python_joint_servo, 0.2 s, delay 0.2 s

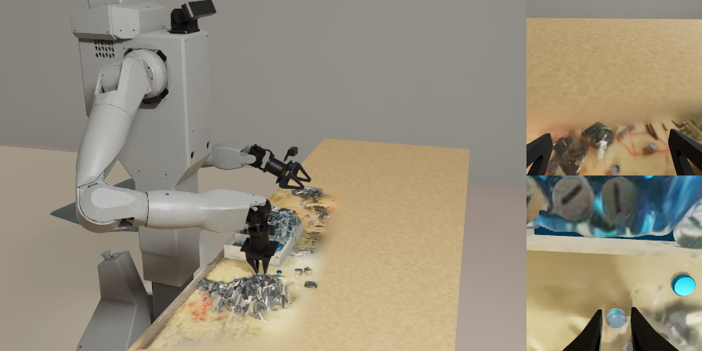R joints -16 -52 44 105 25 -33 73, 440 -226 15, -1 16 -99, 100 6 0, 23. L joints -32 3 2 -127 4 27 1, 437 236 131, 92 -2 -38, -2 -100 2, 89. Camera 973 -1651 874, -33 88 -34, 94 35 0
right.servo_j([-0.275, -0.901, 0.760, 1.835, 0.439, -0.576, 1.269])
right.gripper.move(0.023)
left.servo_j([-0.558, 0.052, 0.038, -2.214, 0.069, 0.474, 0.021])
left.gripper.move(0.089)

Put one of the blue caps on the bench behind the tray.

right.servo_j([-0.268, -0.897, 0.760, 1.829, 0.439, -0.571, 1.246])
right.gripper.move(0.006)
